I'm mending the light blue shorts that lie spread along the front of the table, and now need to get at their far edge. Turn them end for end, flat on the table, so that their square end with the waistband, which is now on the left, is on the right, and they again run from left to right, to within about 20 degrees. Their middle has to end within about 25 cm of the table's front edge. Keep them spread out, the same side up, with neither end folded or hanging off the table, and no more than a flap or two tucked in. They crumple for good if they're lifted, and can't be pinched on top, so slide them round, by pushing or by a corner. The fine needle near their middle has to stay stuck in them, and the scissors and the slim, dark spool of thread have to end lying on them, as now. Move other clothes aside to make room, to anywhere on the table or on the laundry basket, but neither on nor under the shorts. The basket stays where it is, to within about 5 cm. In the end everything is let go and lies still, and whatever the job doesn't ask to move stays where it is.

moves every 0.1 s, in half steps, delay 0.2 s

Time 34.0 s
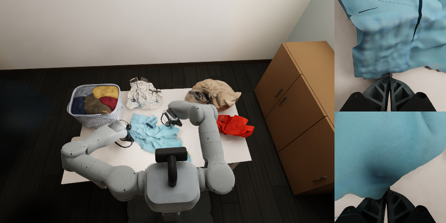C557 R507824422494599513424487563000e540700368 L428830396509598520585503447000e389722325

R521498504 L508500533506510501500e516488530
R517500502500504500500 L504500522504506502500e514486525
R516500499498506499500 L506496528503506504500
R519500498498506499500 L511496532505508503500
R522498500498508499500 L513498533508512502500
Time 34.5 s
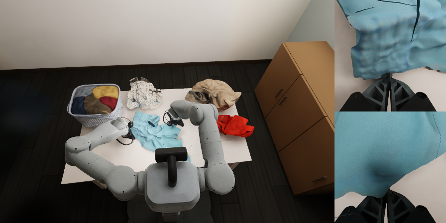C557 R510824422495599512427488567000e541699367 L430830403509597522581505441000e392721331

R522498500498508499500 L512500530508512502500
R521500499498508499500 L512500530507510504500
R521500497498508499500 L513500531507510504500
R519500498e495492497 L511500523505508503500
R517500497498504499500e495492497 L511500523505508503500
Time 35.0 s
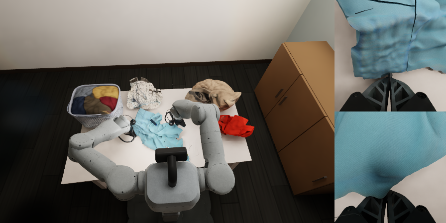C557 R514824421496599511430489571000e542699368 L432830409509596526576510435000e395721335

R518500496499506497500 L513498529505510503500
R519500494498508499500 L516498530507512504500
R521498495498508499500 L515498532507512504500
R521498495498508499500 L514500530508510502500
R519500494498506499500 L514500530508510502500
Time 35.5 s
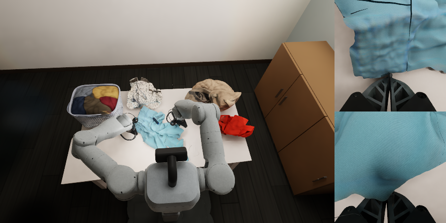C557 R517824420497599510435491575000e543698367 L435830416509595530569516429000e398721339

R520500492496508498500 L513500527507512504500
R519500489496508498500 L516502526506512505500
R516498490498508499500 L515502528506512505500
R517500488498510499500 L517500529507512504500
R517500488496510500500 L517500529507512504500
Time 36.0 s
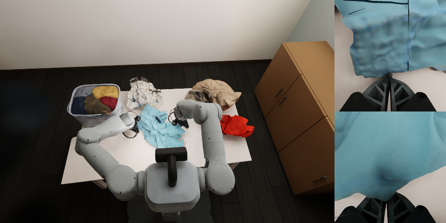C557 R521824418498600507439493579000e545697367 L439830423509593535561523424000e402722343

R513500493497506501500 L513500520505510503500
R509500491498506499500e495492497 L513502520505510503500
R510500485498508499500e493490496 L513502524506510505500
R510500480496508498500 L518502527506512505500
R512498481496510498500 L521502526507514504500
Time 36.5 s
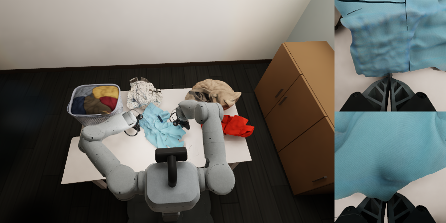C557 R523824416498600505445494584000e546696367 L441830429509591539553529420000e405722346

R512498481496510498500 L518502527507512504500
R506500487498506499500 L512502517504508504500
R502500483498508499500 L514504516504510504500
R500500478497510501500 L516502521506512505500
R497498474497510501500 L519502525508514506500
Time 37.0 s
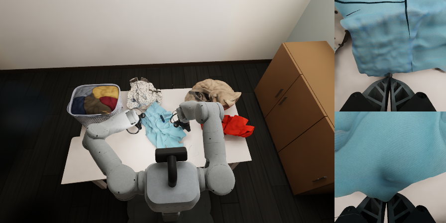C557 R525824412500600503452497587000e546694367 L445829434510590543545535418000e409723349

R497498474497512501500 L519502525507514508500
R497498479497510501500 L514504521505512507500
R496500480498510499500 L517502520504512504500
R495500479500510500500 L516504517506512505500
R493500479500508500500 L518504518506512505500
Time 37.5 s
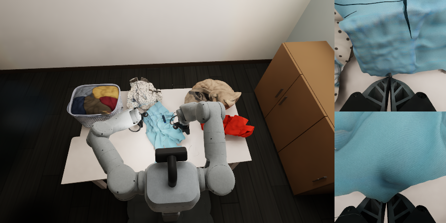C557 R525824406500600501460499592000e547692366 L448829440509587548533542416000e413723352

R495498479500508500500 L516504517504510504500
R495498484500508500500 L514502516504508504500
R496498485497506501500 L513502513504508504500
R497500487 L511502510503508504500
R496500489500504500500 L511502510503506504500
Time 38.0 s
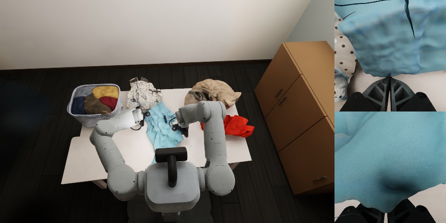C557 R524824402500600501467499594000e547691365 L451829444510586551525547415000e417724355

R495500488500506500500 L512502508504506502500
R495498488500506500500 L513502509504508502500
R496498491 L510504507502506501500
R497498492500504500500 L510502507502506501500
R497498492 L509504504
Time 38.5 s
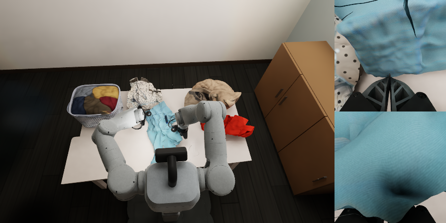C557 R522824399500600500471500596000e547690365 L453829447510584553519550416000e419724356

R497498492500504500500 L509504504502504501500
R497500492 L509504504502504501500
R498500495 L507502504502504501500
R498500495500504500500 L507502504502504501500
R498498495 L506502505502504501500
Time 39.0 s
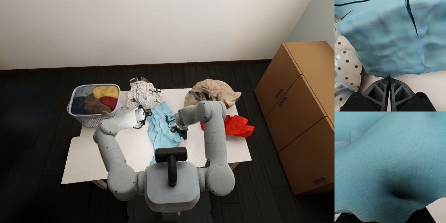C557 R522824398500600500473500596000e547690365 L455829448511584553516552416000e421725356

R499498493 L506502505502504501500
R498498495 L507502504502504501500
R498500495500504500500 L507502504502504501500
R498500495 L507502504
R499500493 L506502505502504501500
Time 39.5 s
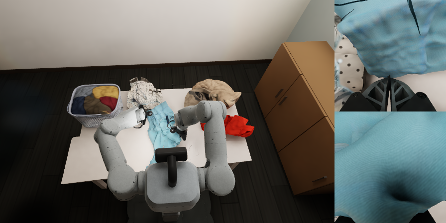C557 R521824397500600500475500597000e547689365 L456829449512583554514553416000e421725357

R499500493500502500500 L507502504
R498498495 L507502504501504503500
R498498495498502499500 L505502503
L504502502
hold
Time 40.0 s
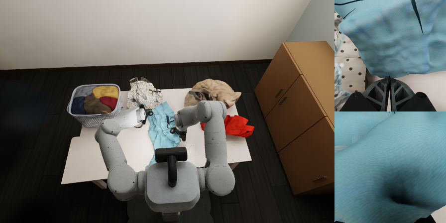C557 R521824396500600500477500597000e547689365 L457829450513583555511554416000e422725357

hold
L503504499
L503504499
hold
hold
hold
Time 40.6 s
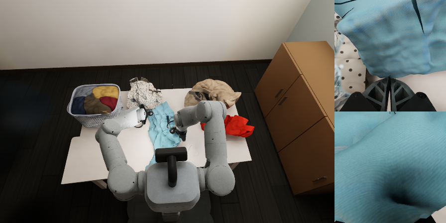C557 R520824395500600500478500597000e548689365 L457829451513583555510554416000e423726357

R513500497501500503500
R523502494
R534504490501498503500
R533504487
R533502487501498503500
R530502488501496503500
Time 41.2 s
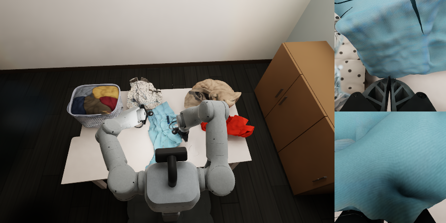C557 R524824395498600501477498597000e550688365 L457830450513583555510554416000e423726357

R532502489501498503500
R527502491
R521502484
R517502475
R518502469497502501500
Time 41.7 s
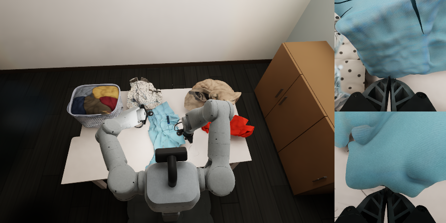C557 R530824393496600502475497597000e555687364 L457830450513583555510554416000e423726357

R520502470
R518502473
R517504470498504499500
R517504470
R514502480
